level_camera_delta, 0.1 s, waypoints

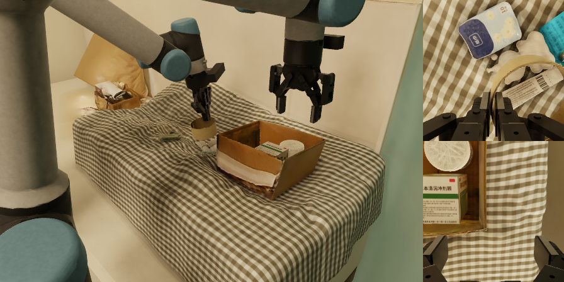R 185 298 664, 2 100 -7, 69 -7 -72, 74. L -17 457 996, 20 98 3, -31 10 -94, 4. Camera 699, 0 48 88, 100 0 0

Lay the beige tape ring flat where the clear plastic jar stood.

R500499500500500499501 L471493568501500518496
